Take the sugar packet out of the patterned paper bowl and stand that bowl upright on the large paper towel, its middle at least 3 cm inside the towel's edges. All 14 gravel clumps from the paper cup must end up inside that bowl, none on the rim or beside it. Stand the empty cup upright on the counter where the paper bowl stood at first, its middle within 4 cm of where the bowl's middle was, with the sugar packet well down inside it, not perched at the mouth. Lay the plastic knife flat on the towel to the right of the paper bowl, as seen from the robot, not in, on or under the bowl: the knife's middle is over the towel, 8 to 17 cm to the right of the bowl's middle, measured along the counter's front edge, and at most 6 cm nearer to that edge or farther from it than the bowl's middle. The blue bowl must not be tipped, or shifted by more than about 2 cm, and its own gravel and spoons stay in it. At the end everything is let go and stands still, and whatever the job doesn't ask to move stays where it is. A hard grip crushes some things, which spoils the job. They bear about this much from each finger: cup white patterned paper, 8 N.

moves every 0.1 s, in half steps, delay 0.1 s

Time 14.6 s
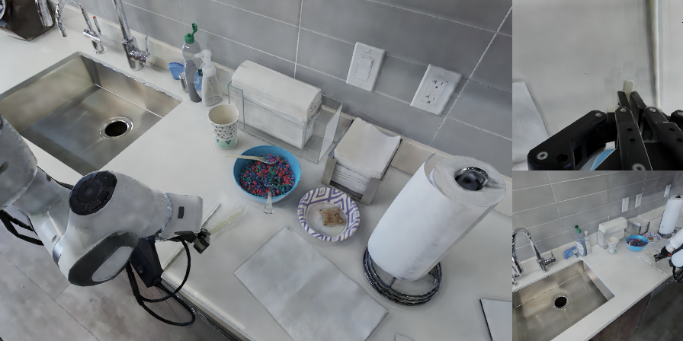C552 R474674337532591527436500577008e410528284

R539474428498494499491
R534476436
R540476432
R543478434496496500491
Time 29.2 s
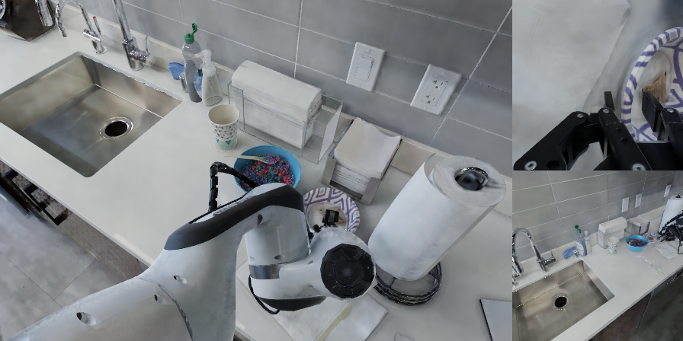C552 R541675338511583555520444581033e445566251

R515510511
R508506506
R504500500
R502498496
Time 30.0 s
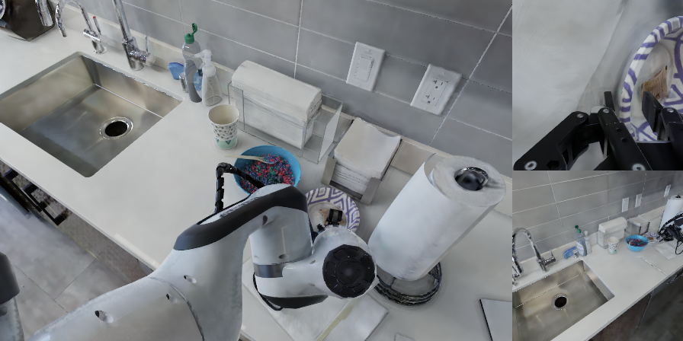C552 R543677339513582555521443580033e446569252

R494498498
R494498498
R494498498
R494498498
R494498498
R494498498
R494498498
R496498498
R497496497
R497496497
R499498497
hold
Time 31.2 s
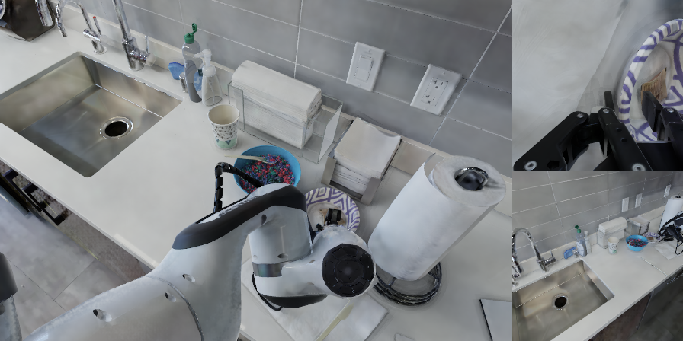C552 R543676339512582555520443580033e446568252

hold
hold
hold
R500500500500500500466
R500500500500500500466
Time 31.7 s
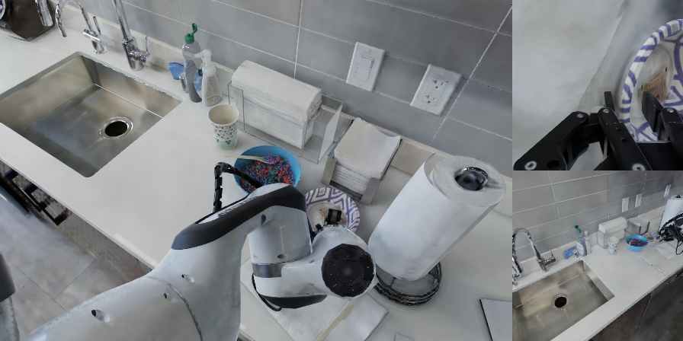C552 R542676339512583555520444580031e446568252

R500500500500500500469
R500500500500500500478
R500500500500500500488
R500500500500500500490
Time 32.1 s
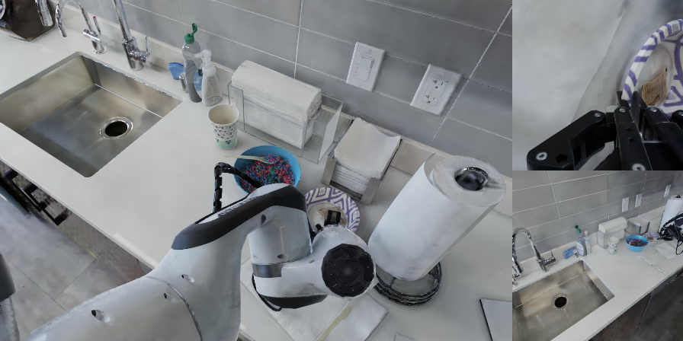C552 R542676339512583555520444580009e446568252

R500500500500500500490
R500500500500500500490
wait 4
R499484482
R500466465
R480462444
R458462430
R443468430
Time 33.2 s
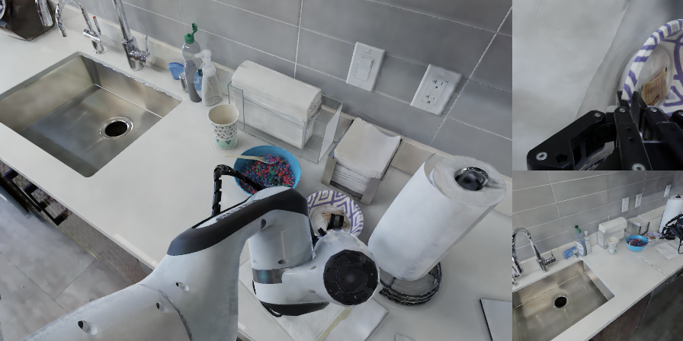C552 R542673333513583554521444580009e444564248

R432476430
R429480431
R431482436
R432486434
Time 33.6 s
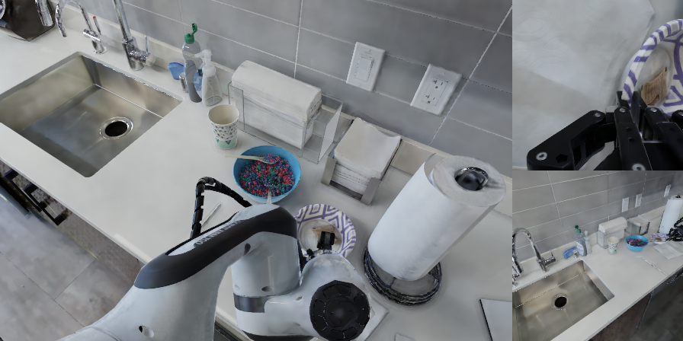C552 R533671321512583554521445581009e439557239

R436486431
R442486432
R450490440
R458494450
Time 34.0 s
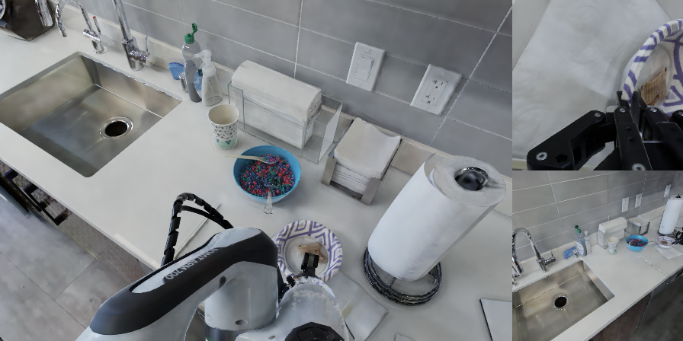C552 R525672309511584554521445581009e434552231

R468496463
R477496473504500495490
R484494480504500495490
R493490491504500495490
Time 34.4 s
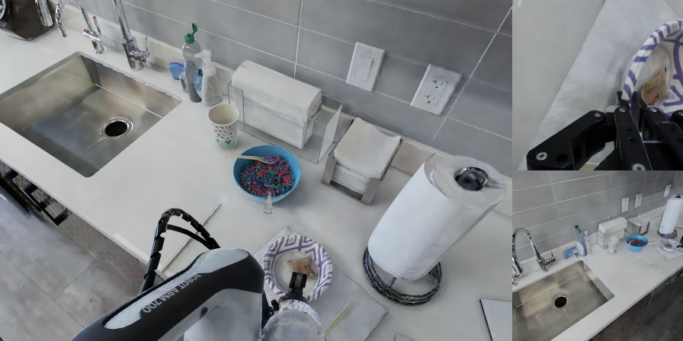C552 R519674303511584554521445581009e431550226

R499492497504500495490
R503496503504500495490
R507500505504500495490
R507504505504500495490
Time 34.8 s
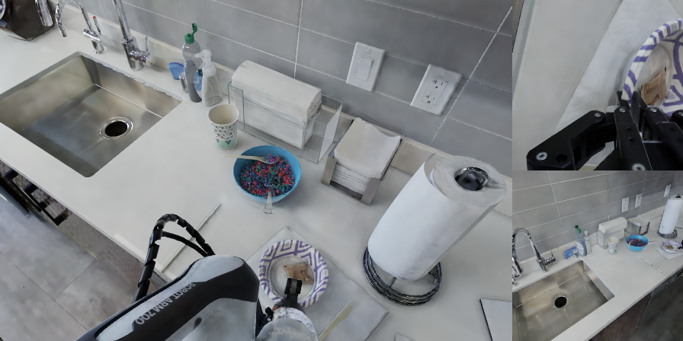C552 R518674302511584554521445581009e430550224

R509508504504502495490
R512508503504502495490
R514506504504502495490
R516504504504502495490
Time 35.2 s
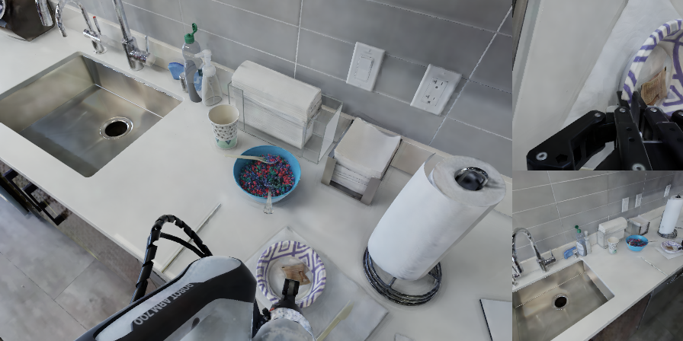C552 R517675301511584554521445581009e430550224

R515502506504502495490
R516502504504502495490
R515502506504502495490
R515502506
R510502507
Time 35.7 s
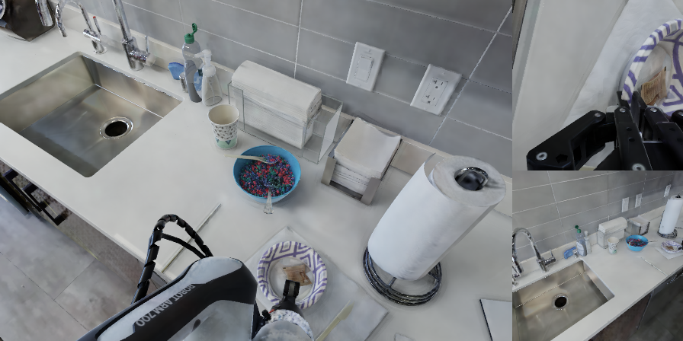C552 R518675301512583554520444580009e431550224

R508502508
R508500506
R507498505
R507500503
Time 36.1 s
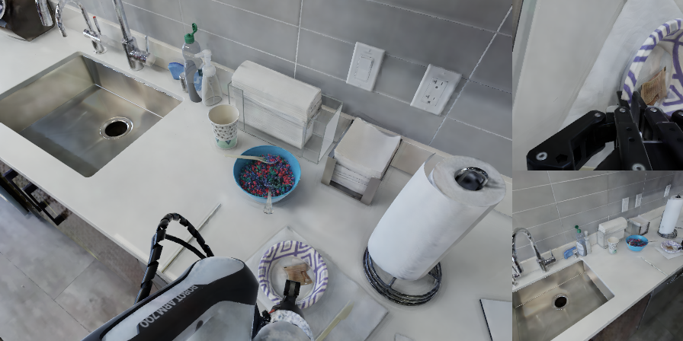C552 R518676302513583555520444580009e431551224

R504500502
hold
hold
hold
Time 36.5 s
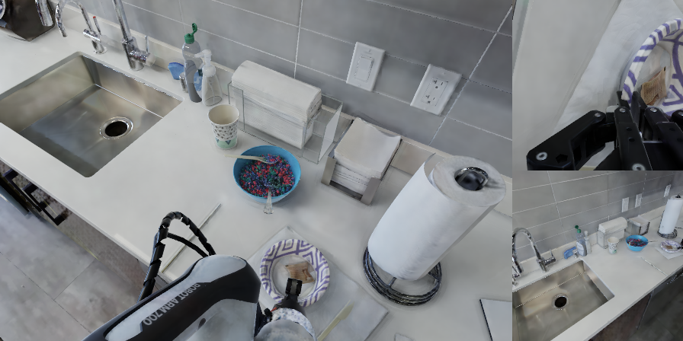C552 R519676302513582555520443580009e431551225

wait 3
R498500499500498500536
R498500499500498500536
R498500499500498500536
R498500499499500502527
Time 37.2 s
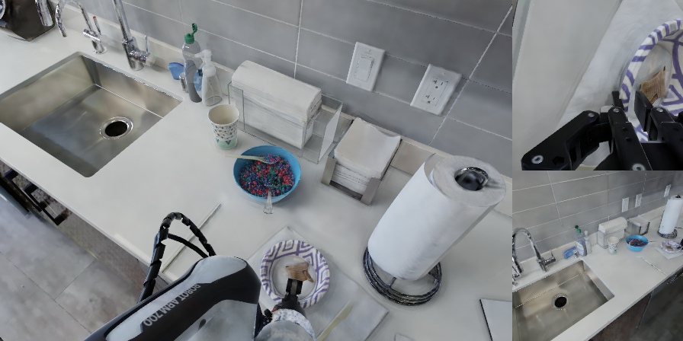C552 R519676302513582555520443580027e431551225

R498500499499500502518
R498500499499500502509
hold
hold
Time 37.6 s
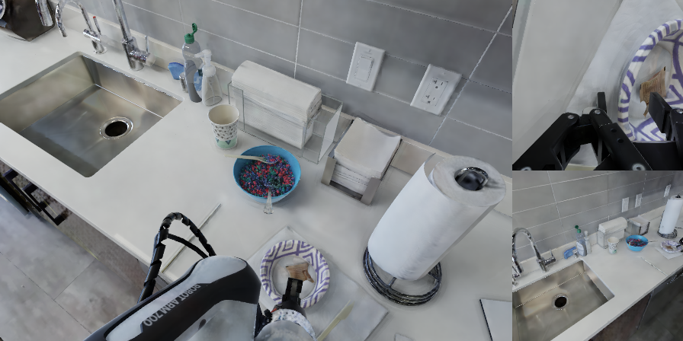C552 R519676302513582555520443580045e431551225

hold
hold
hold
hold
hold
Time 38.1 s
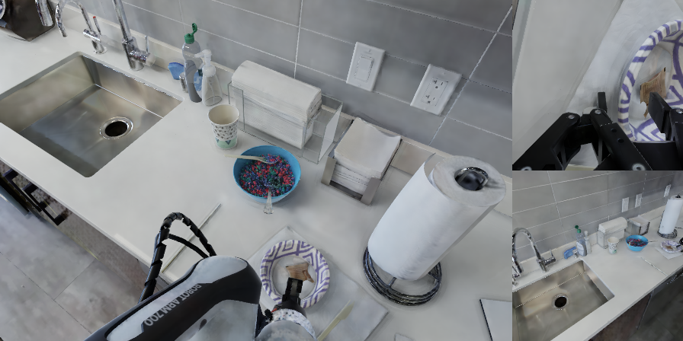C552 R519676302513583555520444580045e431550225

R495476485
R493456471
R493442471491494501500
R491432475485490500500
R494446500473482502500
R499464523465478500500
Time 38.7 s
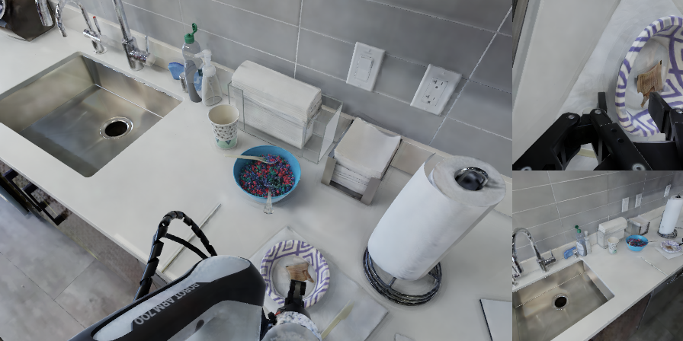C552 R519669299510585552517447583045e429546229

R505484539456476501500
R510496548452476499500
R514500545452476499500
R517502537452476499500
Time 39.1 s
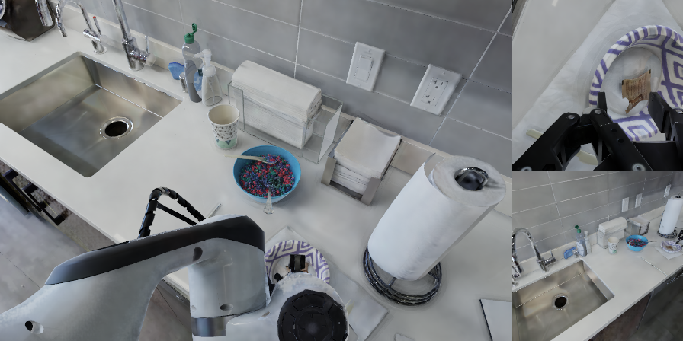C552 R520667307504594534506465594045e430541243

R519504527457476499500
R518508519461480499500
R516510513468482499500
R512512503476488501500
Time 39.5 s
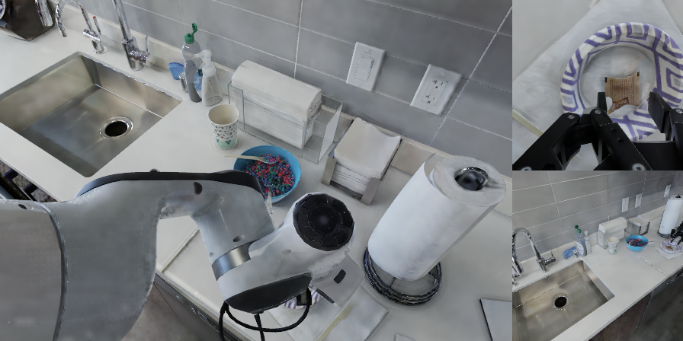C552 R522666313501599516495484599045e431540256

R511514500480490500500
R511518500482492501500
R510522502482492501500
R509524508484490502500
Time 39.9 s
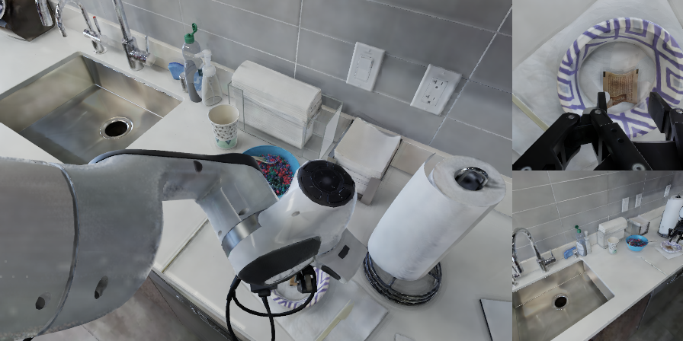C552 R523665314501600507491493599045e432541261

R510526513484490502500
R511526511487492501500
R510526507491494501500
R509526499494496500500
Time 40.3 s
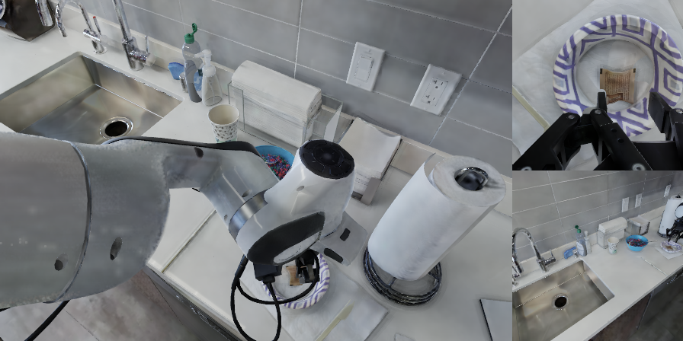C552 R524664317500600501487499599045e432542264

R507526494
R506526492
R503526493
R502526494
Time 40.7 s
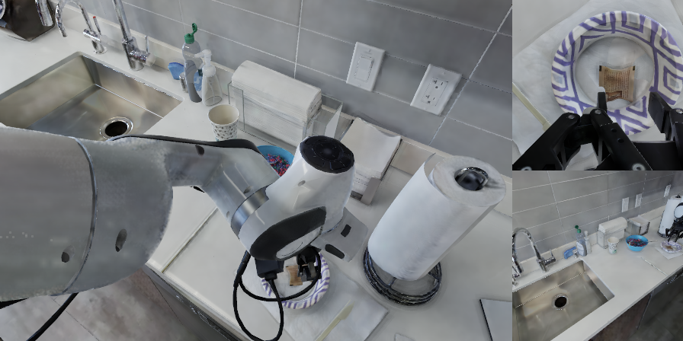C552 R524665317501600500486501599045e433543265

R502524496
R503516499
R502508501
hold
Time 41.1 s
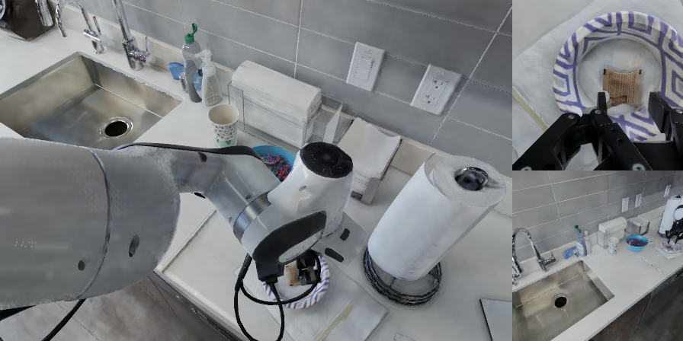C552 R524668316500600498485502599045e434544265

R501496503
R499494502
R497496501
R497496503
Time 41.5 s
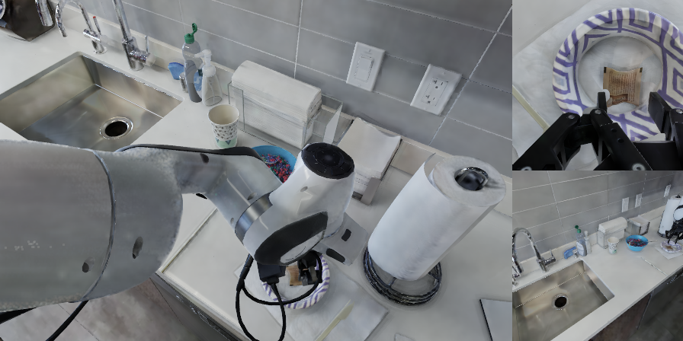C552 R525668316500600499486501599045e434545265

R497498501
R497498501
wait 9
R496512498500500500510
R498524499500500500510
R498534499500500500508
R504544502
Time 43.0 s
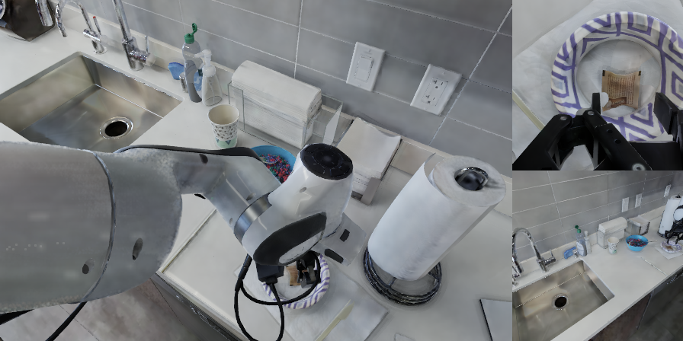C552 R524669316499600499485501599055e434545265

R508538501
R511540500
R513538499
R513536499
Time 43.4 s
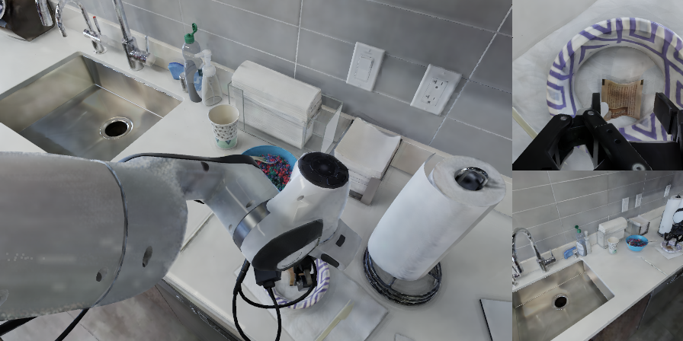C552 R523673316499600499485501599055e436547265

R514528502
R514528502
R514526504
R516528504
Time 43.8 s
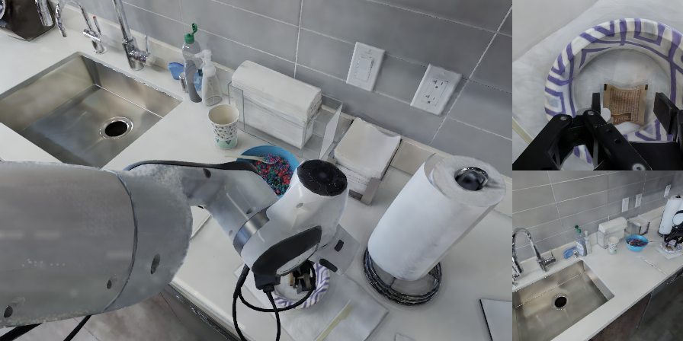C552 R523676316498600499485500599055e436548265

R516532504
R516528503
R516522503
R518516503
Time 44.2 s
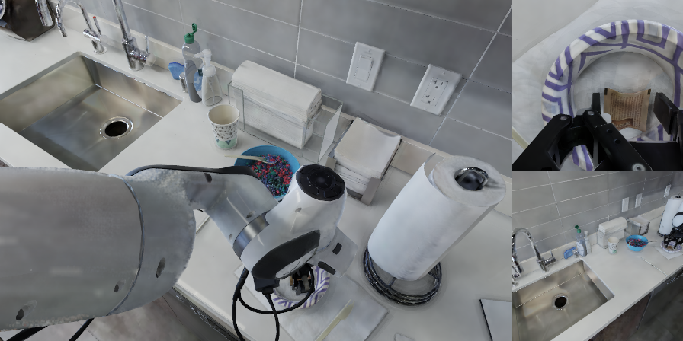C552 R522679316498600500485500599055e437549265

R518512503
R518512503
R517512505
R516510504
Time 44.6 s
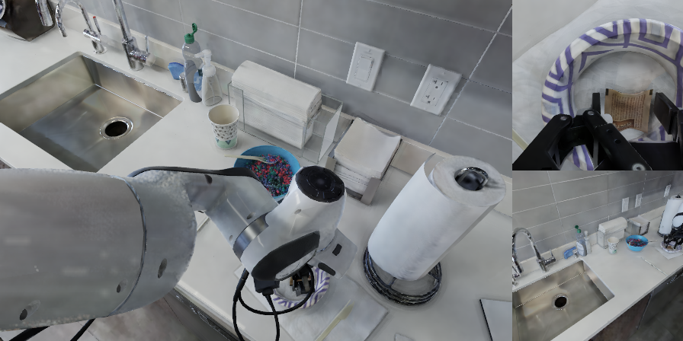C552 R523679316499600499485501599055e437550265

R511508505
R507506503
R504502500
hold
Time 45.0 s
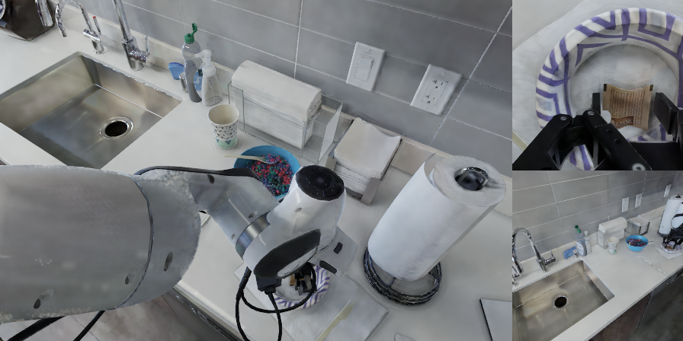C552 R524680316500600499485501599055e438551267

hold
hold
hold
hold
R498498499500500500460
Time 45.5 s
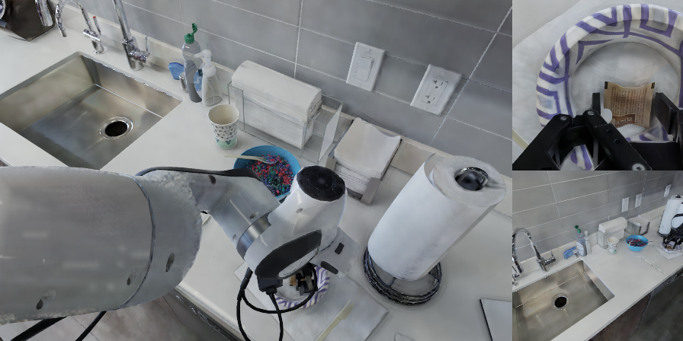C552 R525680316500600499486501599055e438551267

R498498499500500500460
R498498499500500500460
R498498499500500500460
R496500498499500502464
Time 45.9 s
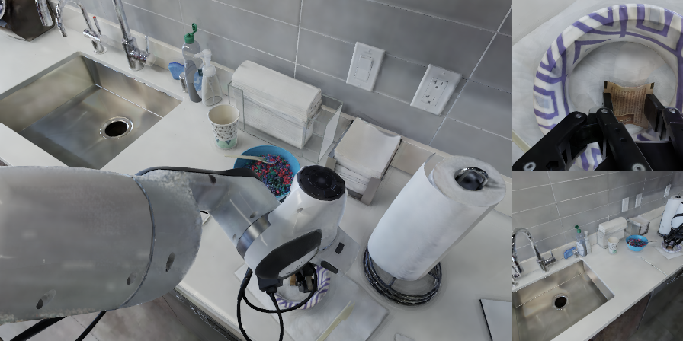C552 R525680316500600499486501599035e438551267

R496500498499500502465
R496500498499500502465
R496500498
R496500498
R496500498
R496500498
R494454498
R494408498499502502490
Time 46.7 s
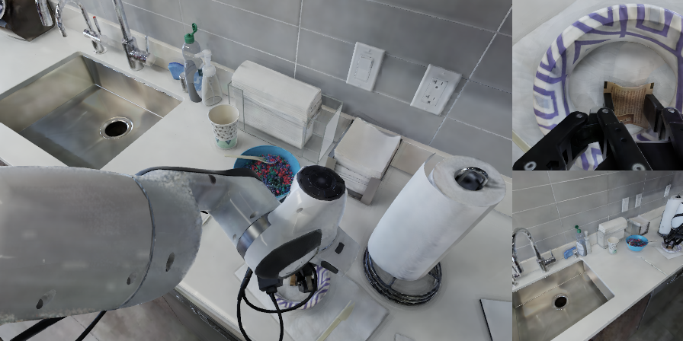C552 R525680316500600499486501599034e437550267

R487396501502518501490
R474396504502534501490
R460430507504546502490
R447462508503550503490
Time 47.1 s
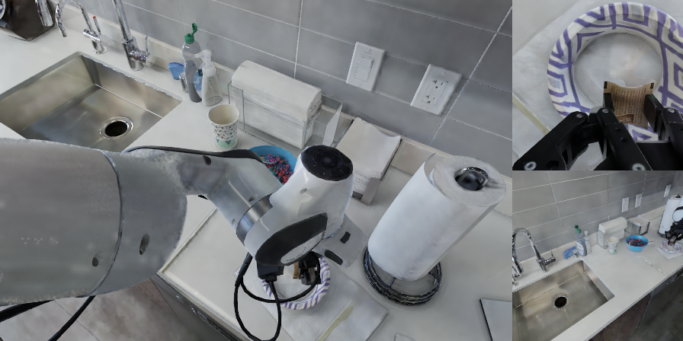C552 R525667316501600498498502600034e434545267

R442484508503554503490
R447492508501554503490
R454492507502556501490
R457490508503556497490
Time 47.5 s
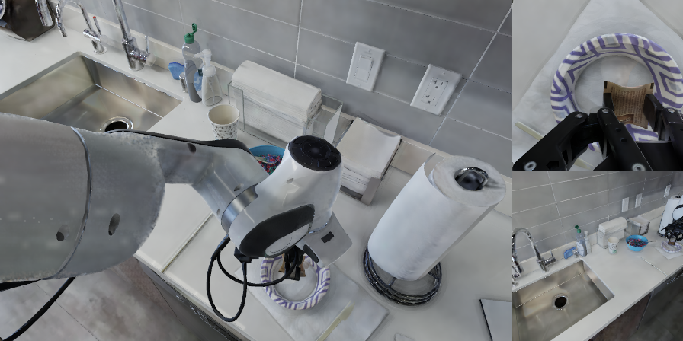C552 R518667317498600497524503597034e430540268

R459488509503558497490
R460488507503558497490
R460486507502558496490
R462486508502556494490
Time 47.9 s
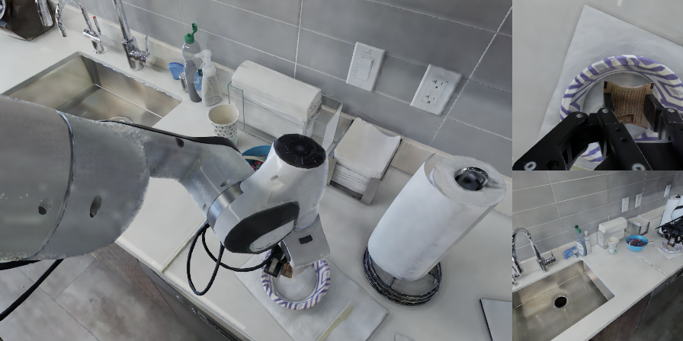C552 R513667318497600497550504587034e427537270

R460486507504556495490
R459488509504558495490
R460488507503558497490
R460488507503558497490
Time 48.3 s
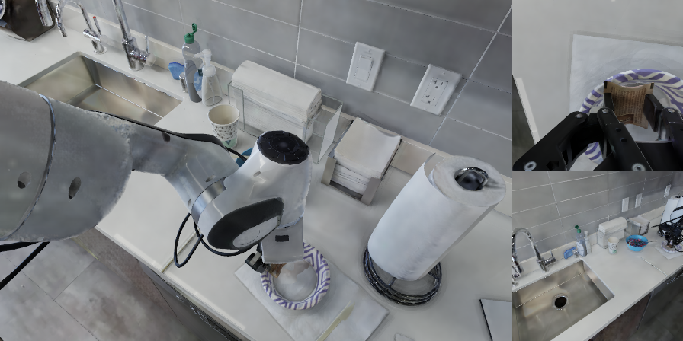C552 R508667320498600497572504570034e424535273

R460486507504558495490
R462486508504558495490
R457488508504558495490
R456488512504558495490
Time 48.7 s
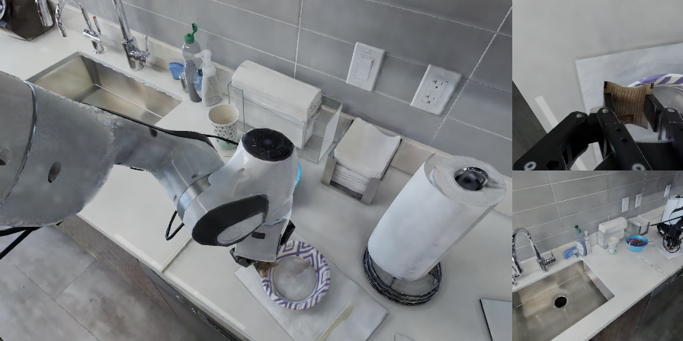C552 R502667321498600497588503547034e421532275

R441490527504548495490
R428492541505538498490
R420492551505530498490
R418496556505520498490
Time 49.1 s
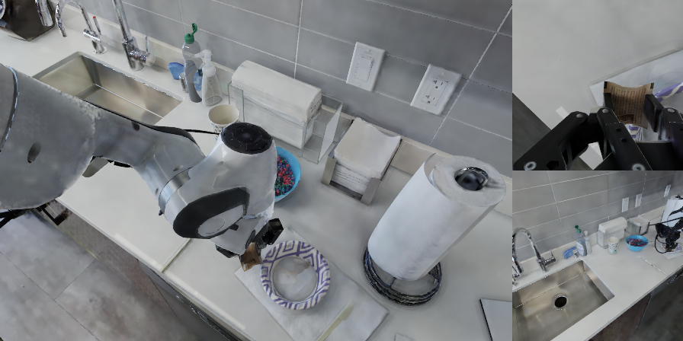C552 R494667326497600497596503529034e417530278

R418498556506514496490
R421502553506508496490
R443498537506506496490
R459512524505506498490
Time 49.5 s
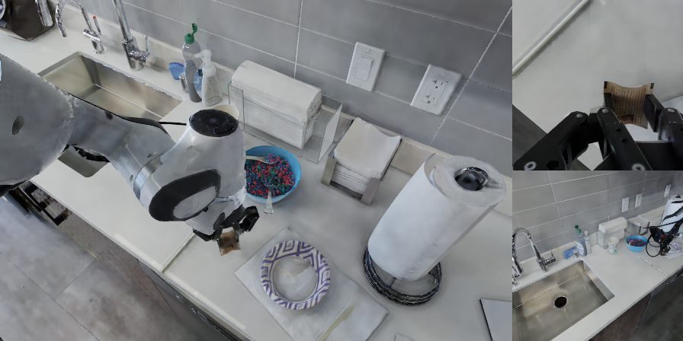C552 R482669335497600498597503525034e413528281

R477524514503506497490
R483532510503506497490
R489532511505504498490
R493534510505502498490
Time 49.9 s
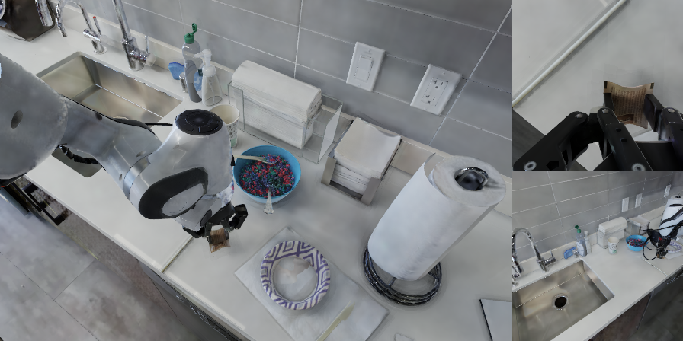C552 R478672336497600497597503524034e413529283

R501532509505502498490
R504530506504504495490
R506528507504504495490
R506526507503502497490
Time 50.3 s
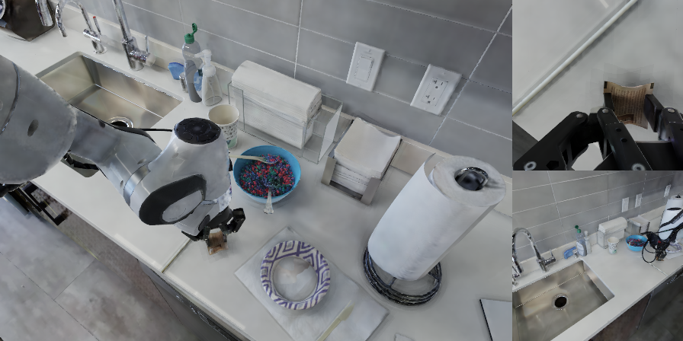C552 R478676337497600498597503524034e414530284

R506524507
R508522508
R510516507
R511512509504502495490
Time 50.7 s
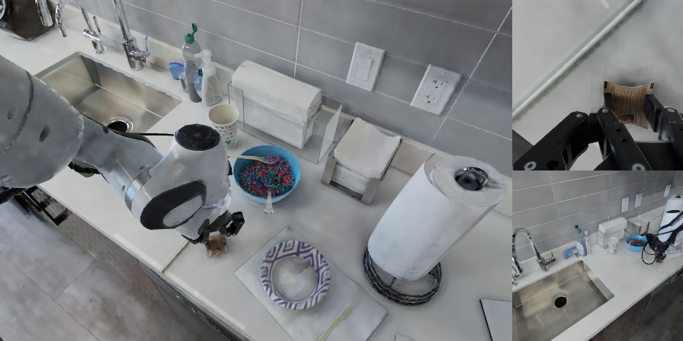C552 R477679336497600498597504524034e415532285

R511508509504502495490
R511504509
R509504508
R510502507
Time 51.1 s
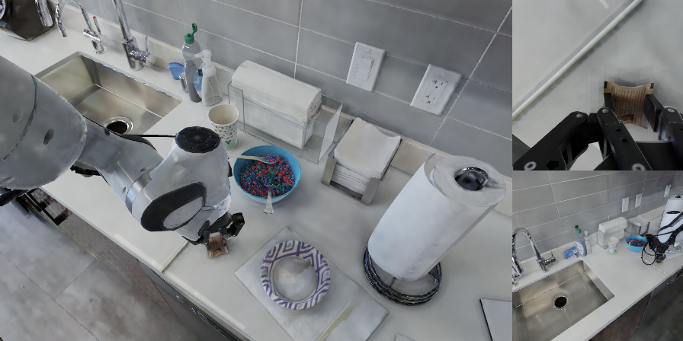C552 R477680337498600499597503524034e416532286

R508504506
R505502504
R501502503
hold
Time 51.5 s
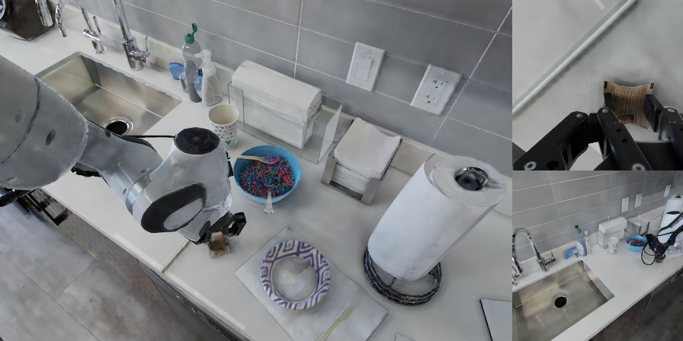C552 R478680337499600499597501523034e416532286

hold
hold
hold
hold
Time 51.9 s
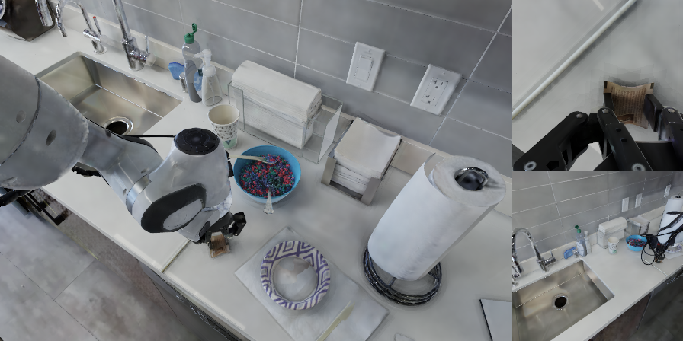C552 R478680337499600500597501523034e416532286

R500500500500498500540
R500500500500498500540
R500500500500498500540
R500500500500498500540
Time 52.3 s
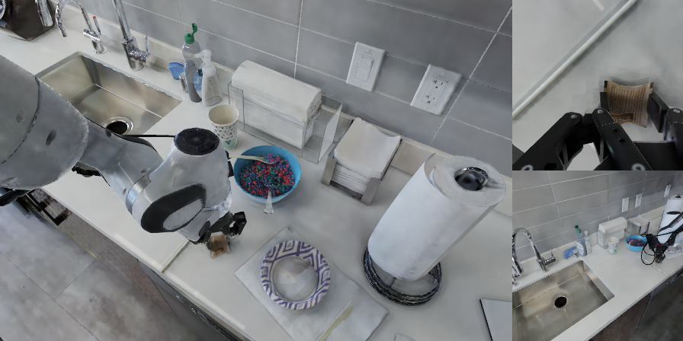C552 R478680337499600500597501522051e416532286

R500500500500498500537
R500500500500498500528
R500500500500498500519
R500500500500500500510
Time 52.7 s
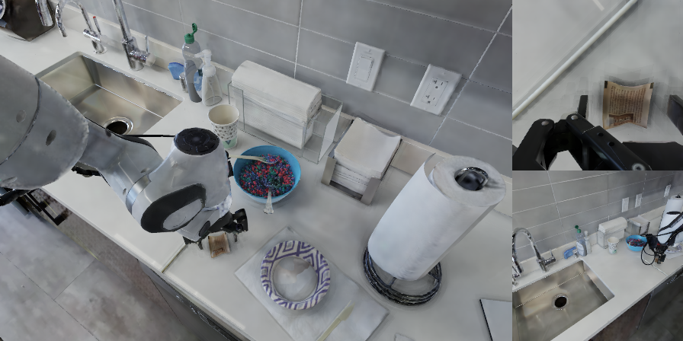C552 R478680337499600500597501523086e416532286

hold
hold
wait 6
R498458510497494497500
R495418522495488491500
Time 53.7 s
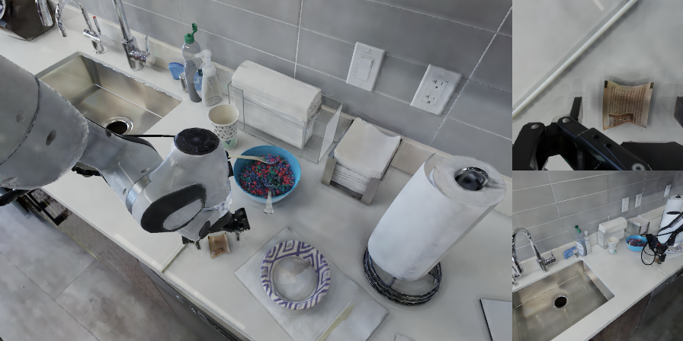C552 R478680338499600500597501523087e414532287

R487416540490474483500
R477426549482464477500
R468450550477460473500
R465470548475460472500
